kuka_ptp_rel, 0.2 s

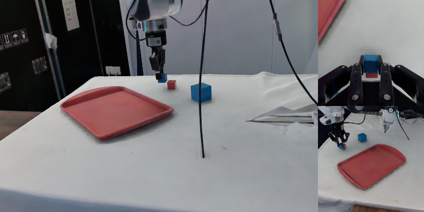R joints -1 40 -29 -103 27 136 -46, 573 -302 55, 0 0 -100, 1 -100 0, 29. Camera 245 758 382, 29 -88 -38, -96 -27 -10

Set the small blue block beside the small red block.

PTP_REL {A1 -0.53, A2 1.25, A3 0.75, A4 0.11, A5 0.68, A6 1.13, A7 -0.41}
GRIP(0.1)
